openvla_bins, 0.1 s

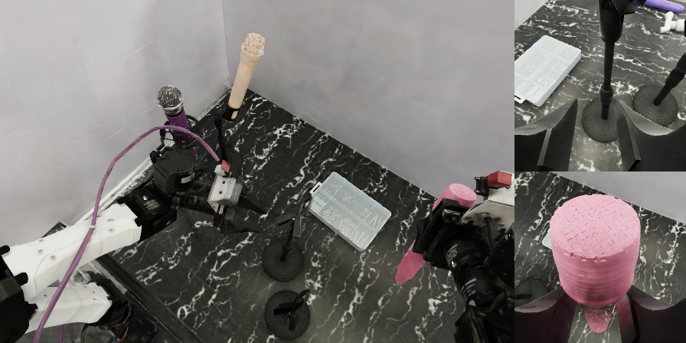R 293 88 514, 19 -51 84, 97 22 -9, 35. L 4 100 653, 96 26 2, -22 86 -47, 37. Camera 853, 0 -49 -87

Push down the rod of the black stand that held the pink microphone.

135 135 131 122 128 132 0 127 122 122 128 129 129 82
